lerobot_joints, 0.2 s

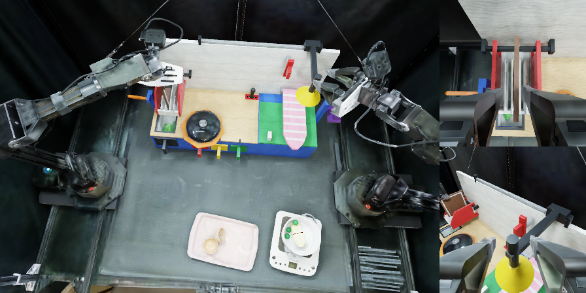R joints -37 -45 33 -16 30 20, 215 -217 404, 68 67 -31, 69 -72 -4, 40. L joints 33 -12 10 25 77 -60, 258 225 283, 49 2 -87, 0 -100 -2, 23. Camera -230 26 990, 38 1 -93, 6 -100 1
{"right_j1.pos": -36.5, "right_j2.pos": -44.7, "right_j3.pos": 32.9, "right_j4.pos": -16.4, "right_j5.pos": 30.5, "right_j6.pos": 20.4, "right_grip.pos": 66, "left_j1.pos": 32.6, "left_j2.pos": -11.7, "left_j3.pos": 9.8, "left_j4.pos": 25.1, "left_j5.pos": 77.2, "left_j6.pos": -59.7, "left_grip.pos": 38}

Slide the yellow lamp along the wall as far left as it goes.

{"right_j1.pos": -37.1, "right_j2.pos": -41.7, "right_j3.pos": 33.8, "right_j4.pos": -17.6, "right_j5.pos": 28.3, "right_j6.pos": 21.3, "right_grip.pos": 0, "left_j1.pos": 21.5, "left_j2.pos": -12.5, "left_j3.pos": 5.8, "left_j4.pos": 29.0, "left_j5.pos": 83.3, "left_j6.pos": -64.7, "left_grip.pos": 40}
